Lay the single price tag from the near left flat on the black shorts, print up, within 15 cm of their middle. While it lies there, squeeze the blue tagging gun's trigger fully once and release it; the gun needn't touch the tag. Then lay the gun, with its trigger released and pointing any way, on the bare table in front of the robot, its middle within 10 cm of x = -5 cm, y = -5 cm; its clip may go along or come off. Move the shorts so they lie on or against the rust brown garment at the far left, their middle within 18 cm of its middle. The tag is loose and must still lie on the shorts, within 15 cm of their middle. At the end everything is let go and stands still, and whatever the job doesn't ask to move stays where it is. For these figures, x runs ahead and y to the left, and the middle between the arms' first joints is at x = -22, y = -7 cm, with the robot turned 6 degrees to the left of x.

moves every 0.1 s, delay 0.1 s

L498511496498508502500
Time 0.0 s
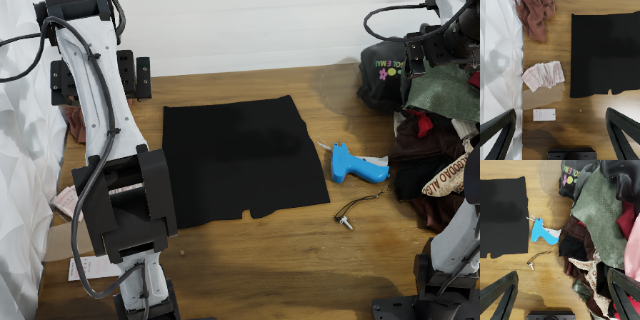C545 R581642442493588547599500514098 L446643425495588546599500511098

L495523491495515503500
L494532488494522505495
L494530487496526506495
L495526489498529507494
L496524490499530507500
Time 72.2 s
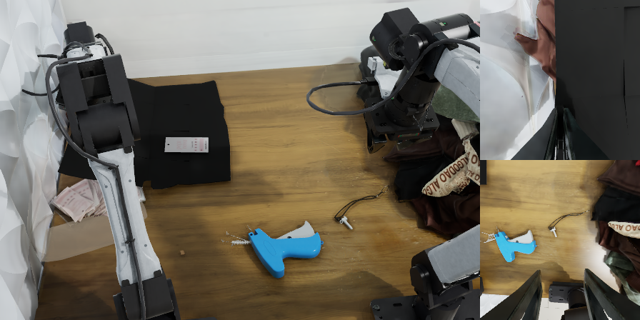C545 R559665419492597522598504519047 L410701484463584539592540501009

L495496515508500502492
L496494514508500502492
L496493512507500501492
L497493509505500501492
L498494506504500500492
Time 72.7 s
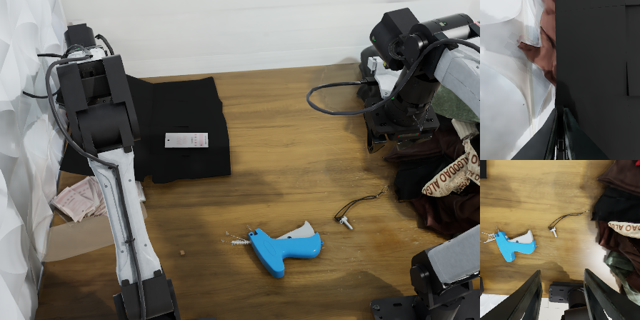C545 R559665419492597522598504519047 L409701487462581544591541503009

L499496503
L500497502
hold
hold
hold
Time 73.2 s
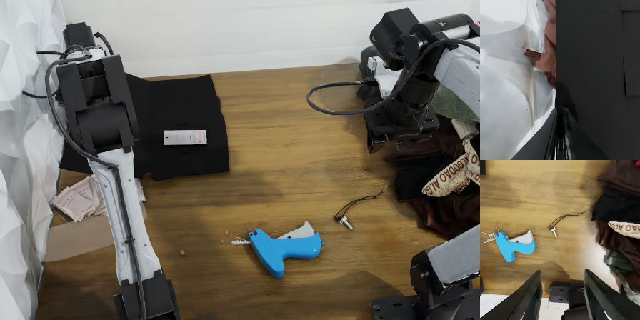C545 R559665419492597522598504519047 L408700488462580546591541503009

L500499499500500500520
L500499499500500500520
L500499499500500500516
hold
hold
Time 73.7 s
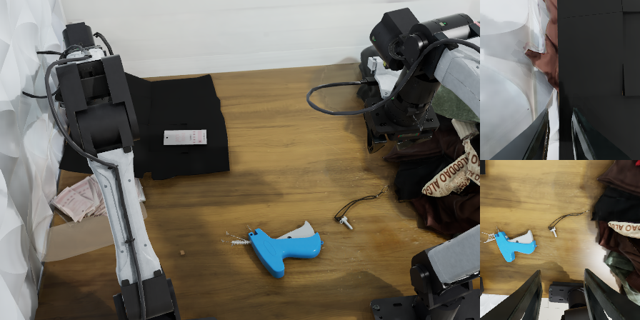C545 R559665419492597522598504519047 L408700488462580546591541504027

hold
L511480490
L520460481
L533446471500500496509
L542433466502499493509
L551436464503499489516
L556449459501499485512
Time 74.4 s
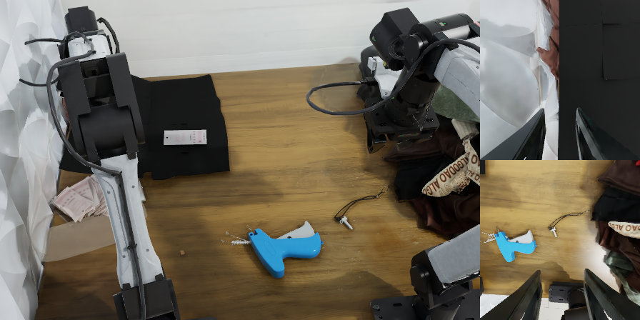C545 R559665419492597522598504519047 L415685481463580547592538506038

L558462455498499482517
L559467454497498480512
L559466454498498480517
L560464453499498480512
L560462452499498480517
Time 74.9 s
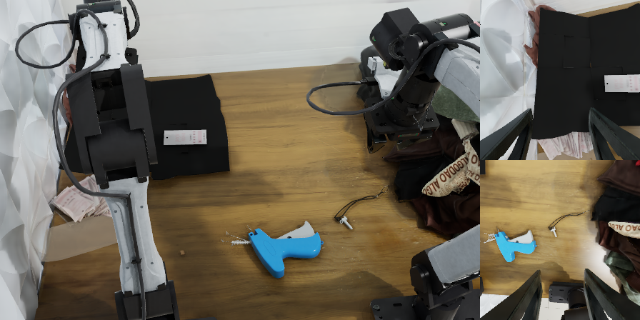C545 R559665419492597522598504519047 L435667469478583551598520509065

L559462452499498479512
L542476464497498485506
L524486477497499490500
L511494487498499495500
L506497491498500497500
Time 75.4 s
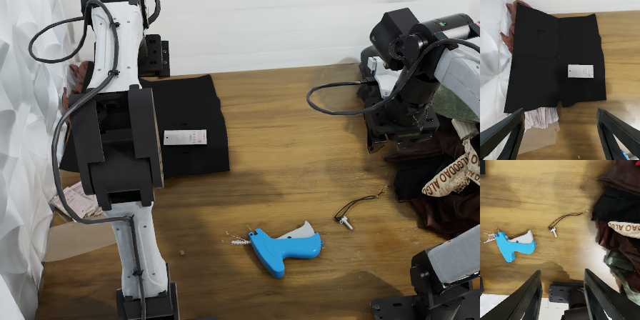C545 R559665419492597522598504519047 L451656457493586551599501511079

L505495493
L504495493
L503494495
L503493497
L502493498
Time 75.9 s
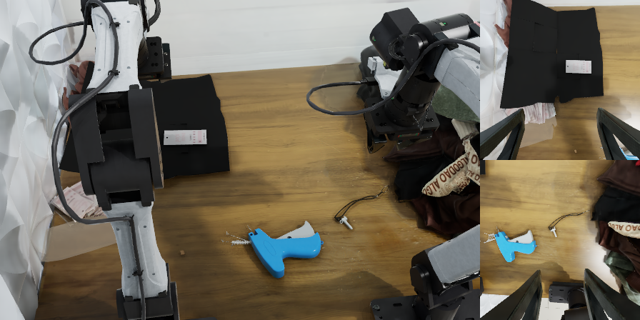C545 R559665419492597522598504519047 L452657456495587549599500511079

L501494499
L500497500
hold
hold
hold
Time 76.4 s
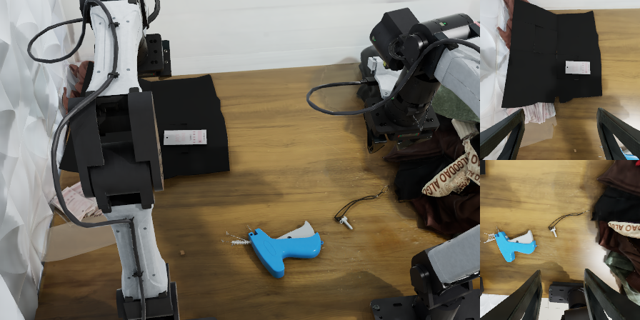C545 R559665419492597522598504519047 L452655455494586550599500511079

hold
hold
hold
hold
hold
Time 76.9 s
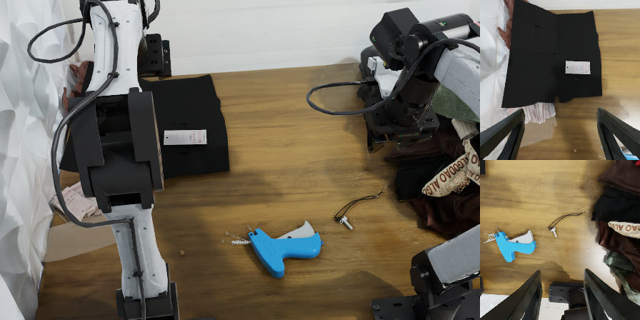C545 R559665419492597522598504519047 L452655455494586550599500511079

hold
hold
hold
hold
hold
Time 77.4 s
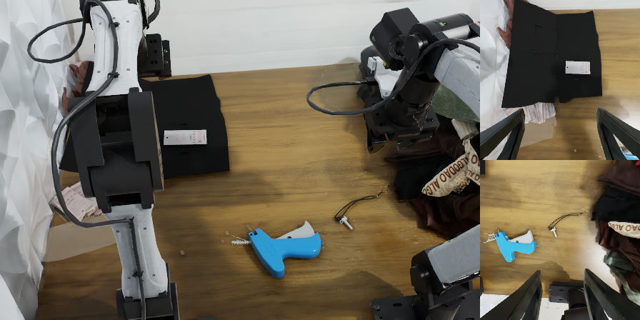C545 R559665419492597522598504519047 L452655455494586550599500511079

done
